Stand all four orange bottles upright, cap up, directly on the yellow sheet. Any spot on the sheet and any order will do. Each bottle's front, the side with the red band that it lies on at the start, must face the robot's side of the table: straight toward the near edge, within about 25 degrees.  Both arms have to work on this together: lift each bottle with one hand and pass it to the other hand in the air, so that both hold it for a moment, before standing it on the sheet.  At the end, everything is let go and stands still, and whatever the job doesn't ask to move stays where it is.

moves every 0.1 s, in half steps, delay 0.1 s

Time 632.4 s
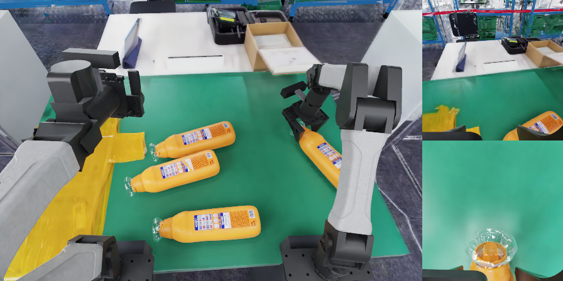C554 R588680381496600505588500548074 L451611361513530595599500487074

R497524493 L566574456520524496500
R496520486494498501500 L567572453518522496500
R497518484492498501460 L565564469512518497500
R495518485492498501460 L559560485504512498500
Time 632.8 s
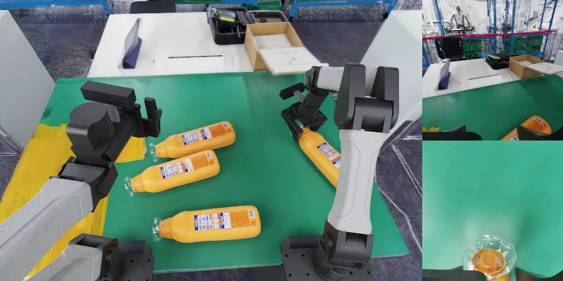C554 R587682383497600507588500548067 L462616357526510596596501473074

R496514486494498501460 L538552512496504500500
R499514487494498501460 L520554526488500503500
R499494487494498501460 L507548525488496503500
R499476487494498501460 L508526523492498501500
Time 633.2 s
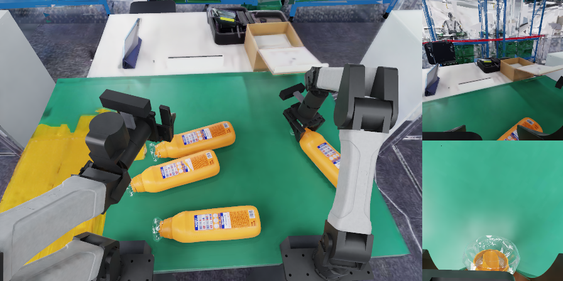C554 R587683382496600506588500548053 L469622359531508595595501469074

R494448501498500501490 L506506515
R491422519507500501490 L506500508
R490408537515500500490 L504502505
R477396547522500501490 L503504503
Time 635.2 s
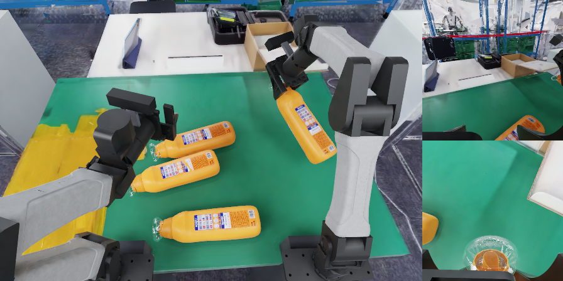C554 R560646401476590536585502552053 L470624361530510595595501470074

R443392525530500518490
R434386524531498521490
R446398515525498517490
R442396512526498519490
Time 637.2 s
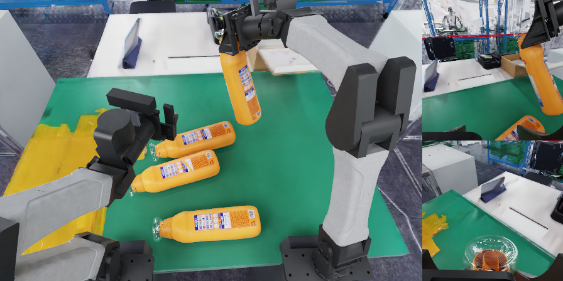C554 R510608410433543561569506572053 L470624361530510595595501470074

R430426439514480527490
R434432435514478527490
R435436430514478527490
R439440431512478523490
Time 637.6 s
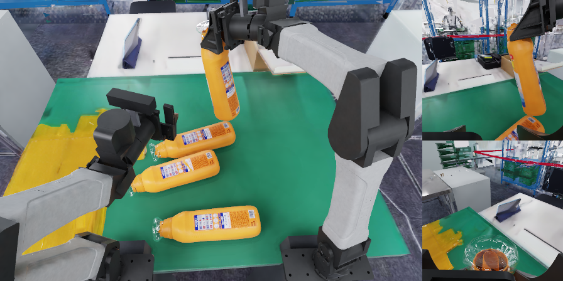C554 R497601405422527557560506580053 L470624361530510595595501470074

R440446424510476524490
R441446419513476525490
R447452419510476524490
R449458418509476520490
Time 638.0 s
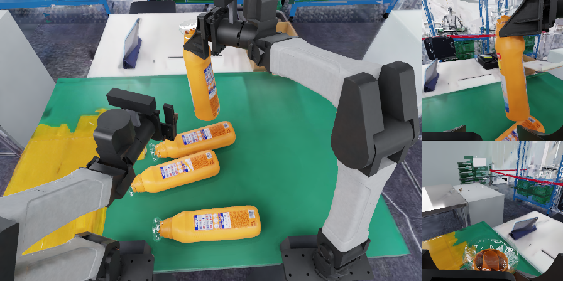C554 R486597397413512548549505587053 L470624361530510595595501470074

R456462423508478518490
R465466430507480516490
R480468445506486513490
R485470452505488511490
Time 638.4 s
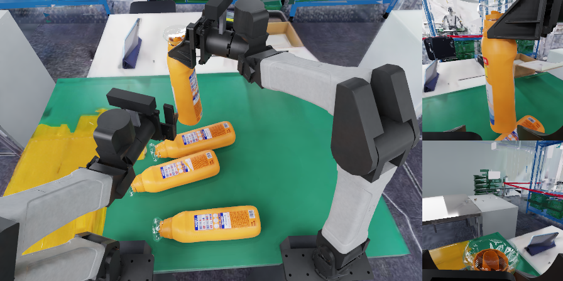C554 R477596388408502538538504592053 L470624361530510595595501470074

R488468457505490511490
R488468457504492509490
R489472461503492507490
R493472464503494507490
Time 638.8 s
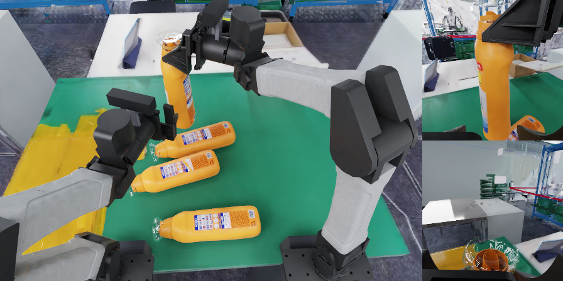C554 R473597384406498534534503594053 L470624361530510595595501470074

R499468472503496507490
R498472475503496507490
R497474477503496507490
R494480476502496505490
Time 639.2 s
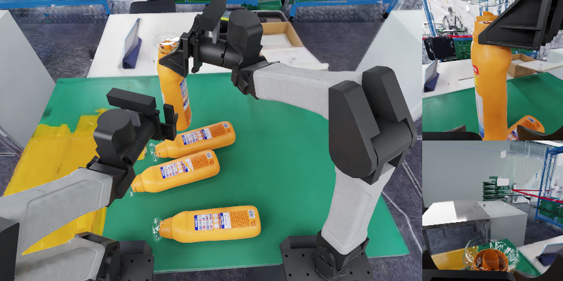C554 R471596382405496532532502595053 L470624361530510595595501470074

R495486478
R498488481
R503486486
R505486487
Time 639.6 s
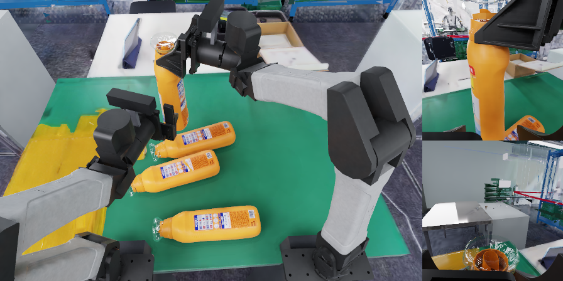C554 R470596381405495531530502595053 L470624361530510595595501470074

R505486487
R504482489
R504478489
R504478489
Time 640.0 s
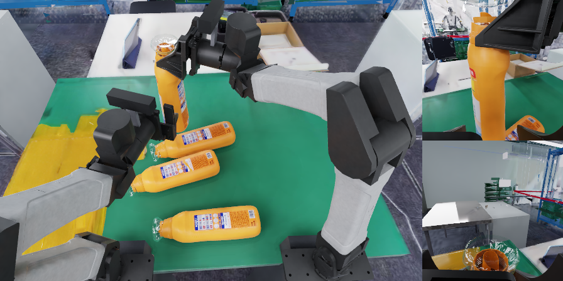C554 R470597380405495531530503595053 L470624361530510595595501470074

R504478489
R504478489
R504478489
R504478489
R503478492
R502484495
R501494497
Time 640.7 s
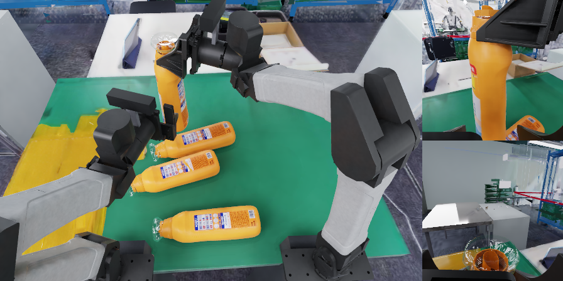C554 R471595379405494530530503595053 L470624361530510595595501470074

hold
hold
hold
hold
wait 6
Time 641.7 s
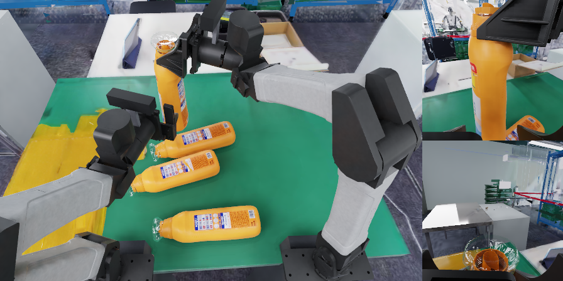C554 R471594379405494530530503595052 L470624361530510595595501470074

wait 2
L500504511
L503506521
L505510531503500501500
L504512535
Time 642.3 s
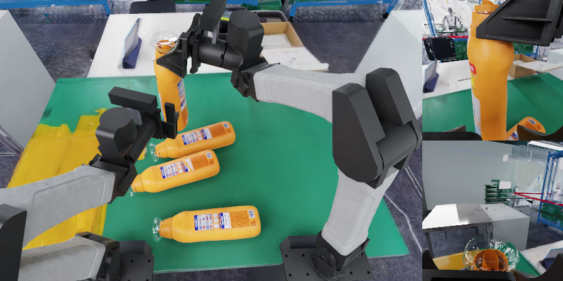C554 R471594379405494530530503595052 L471624364530509595595501470074

L506512539
L508510542
L509504544
L508502542
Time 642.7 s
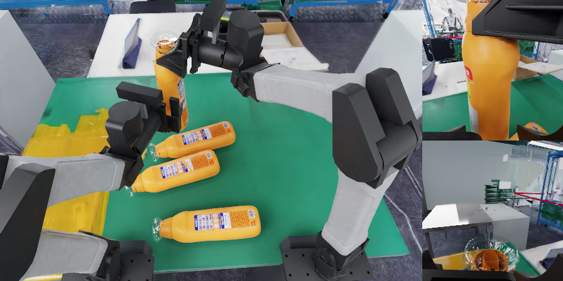C554 R471594379405494530530503595052 L472626370530509595595501470074

L506504539
L506506534
L505504531
L504504524
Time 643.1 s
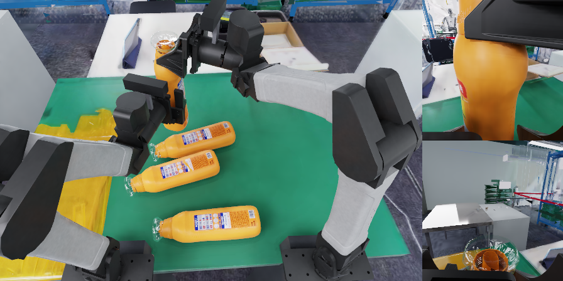C554 R471594379405494530530503595052 L474626377530509595595501470074

L500502515500500500460
L499502507500500500460
L499502503498500501460
L499502503498500501460
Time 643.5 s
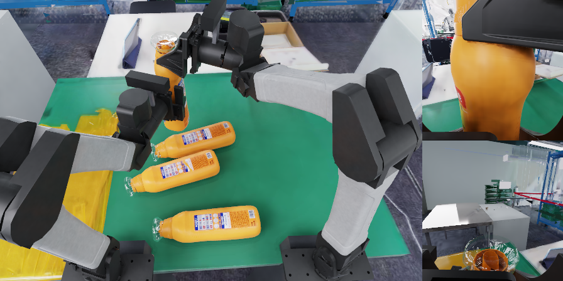C554 R471594379405494530530502595052 L475626379529508595596501470062

L499502503500500500460
L499502503500500500460
hold
hold
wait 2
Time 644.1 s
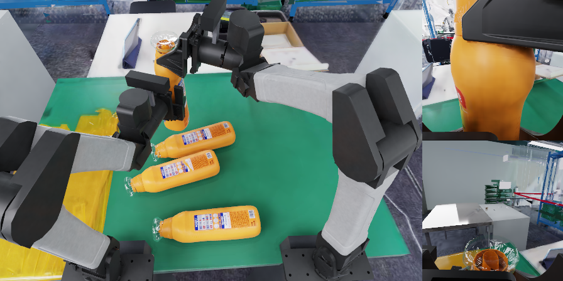C554 R471594379405494530530502595052 L475626379529508595596501470062

R498500501500500500522
R498500501500500500522
R498500501500500500521
hold
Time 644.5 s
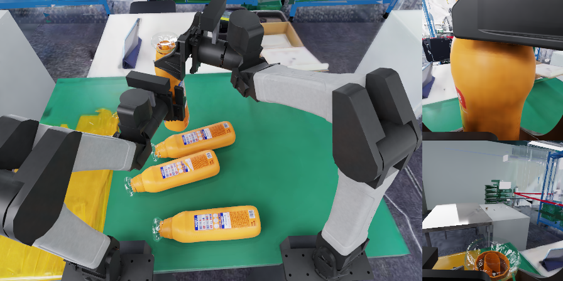C554 R470594379405494530530502595073 L475627380529509595596501470062

L498494501
L498494501
L500494500
L484494507501498502490
L466496513
L442498521500490500490
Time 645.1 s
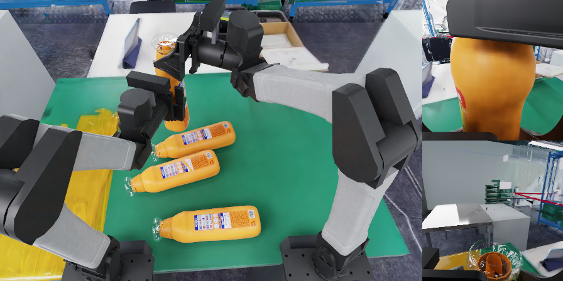C554 R470594379405494530530502595074 L474627380529509595596500470062

L421504524498482501490
L425508522498480501490
L421512519497476499490
L416514517497472499490
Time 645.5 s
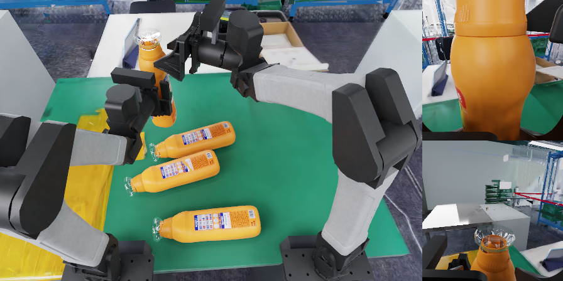C554 R470594379405494530530502595074 L463627384521509597598500479062

L407512517497468499490
L429504513499474498490
L428502510499472498490
L420506507499468498490
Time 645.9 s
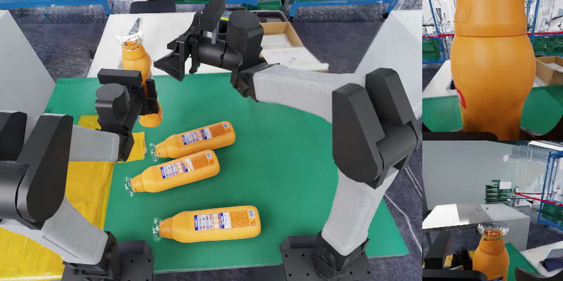C554 R470594379405494530530502595074 L452629386509511599600500491062

L409510507499464498490
L400514502497460497490
L399512498499458498490
L407506497501460497490
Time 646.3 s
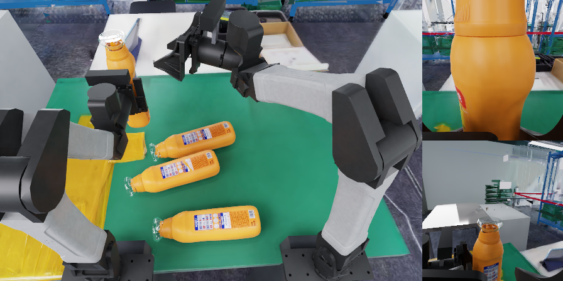C554 R470594379405494530530502595074 L440631386493513599600500507062

L405510492499458498490
L402512486499456498490
L411508487501460497490
L408510479501458497490
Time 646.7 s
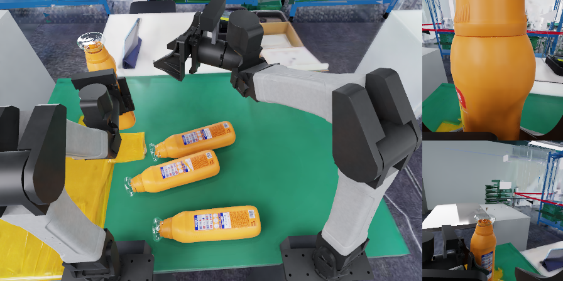C554 R470594379405494530530502595074 L427633385475514596597500525062

L404510476502456499490
L413508477502458499490
L413510471500456500490
L410510465500454500490
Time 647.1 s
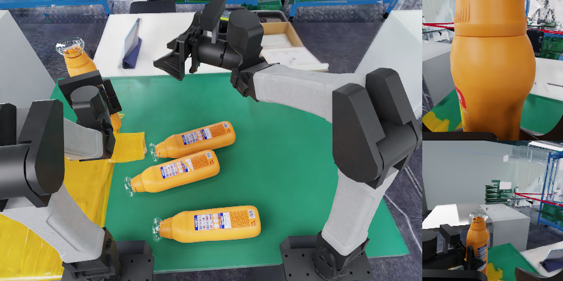C554 R470594379405493530530502595074 L414635383457514589590500543062

L418508468502460499490
L415510461502456499490
L414512457502454499490
L426508460502460499490
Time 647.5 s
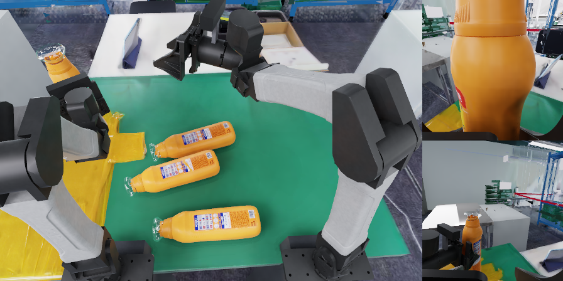C554 R470594379405493530530502595074 L402637378439515578579501561062

L423510453500458500490
L420510448501454502490
L432510454501460502490
L430512445501458502490
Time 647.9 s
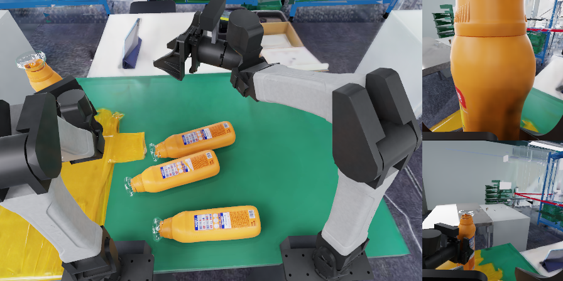C554 R470594379405493530530502595074 L393638373427515567568502574062

L427512438503454501490
L437510445503460501490
L436514439501456502490
L435514432501454502490
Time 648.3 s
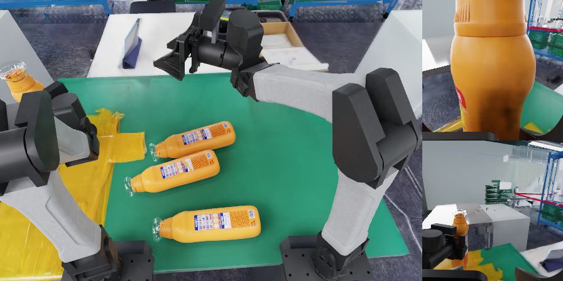C554 R470594379405493530530502595074 L383640366416514552553503585062

L446512441501460502490
L443514431502458504490
L444516426502454504490
L451518434499460503490
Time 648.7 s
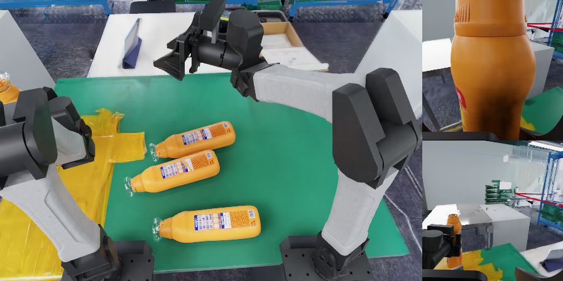C554 R470594379405493530530502595074 L375642358407512536536503593062

L454520431499460503490
L458518433502462504490
L458518435502462504490
L468516446499470503490
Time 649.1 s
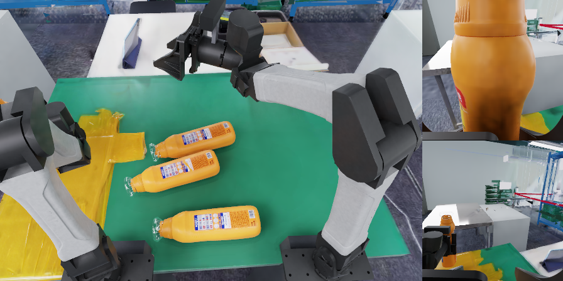C554 R470594379405493530530502595074 L369645349402511519519504598062

L475516454498476501490
L479514461501480502490
L479514463501480502490
L482516464500482500490
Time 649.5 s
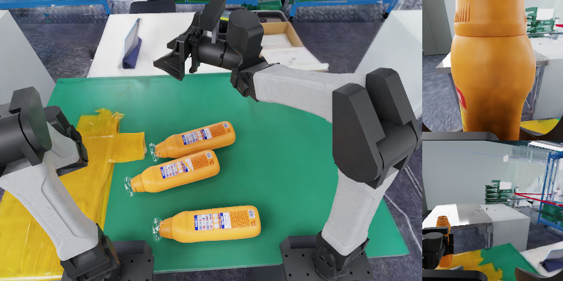C554 R470594379405493530530502595074 L365647344401510509509504599062

L484514468500484500490
L485510470501486502490
L485510471501486502490
L487512471498486501490
